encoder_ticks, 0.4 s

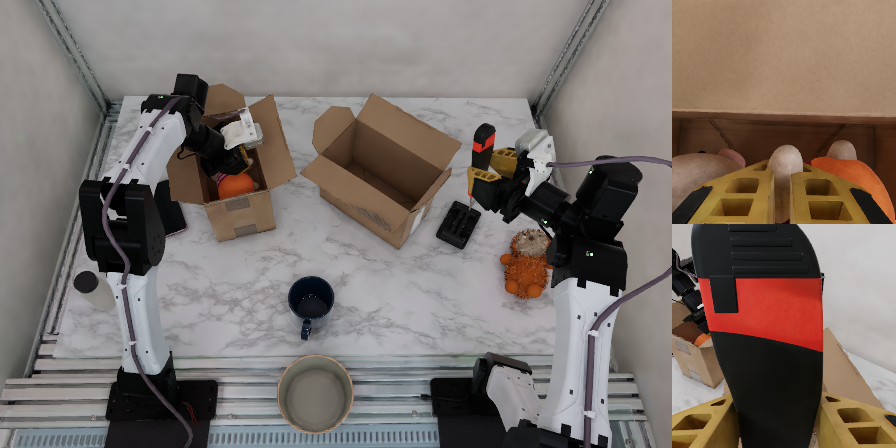R joints -16 53 61 -26 -59 -17, 283 -242 374, 73 67 -17, 68 -73 1, 35. L joints -5 124 110 -61 30 64, 464 173 131, 17 -53 -83, -96 -30 0, 4. Camera -157 6 973, 49 -3 -87, -1 -100 3
1869,2656,2740,1750,1381,1856,35,1993,3459,3300,1350,2389,2772,4

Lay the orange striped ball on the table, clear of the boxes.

1869,2656,2740,1750,1381,1856,0,2005,3454,3355,1296,2425,2831,0
